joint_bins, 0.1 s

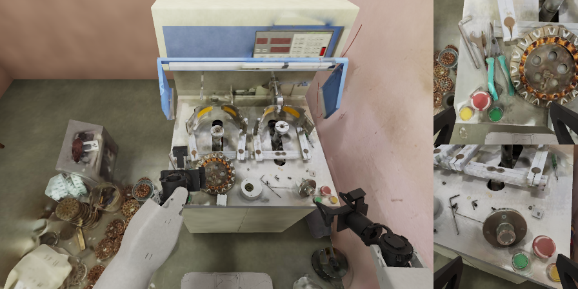R joints 37 -17 -13 116 -9 -22 25, 381 -325 123, 79 28 -55, 33 -94 0, 89. L joints -12 20 -19 -121 64 54 -59, 450 161 161, 55 1 -84, 6 -100 3, 89. Torso joints -135. Base. Head 0 58. Camera 160 60 831, 53 0 -85, 0 -100 0

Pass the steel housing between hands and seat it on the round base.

124 123 131 130 130 112 128 252 128 128 128 128 128 128 128 253 128 128 128 128 128 128
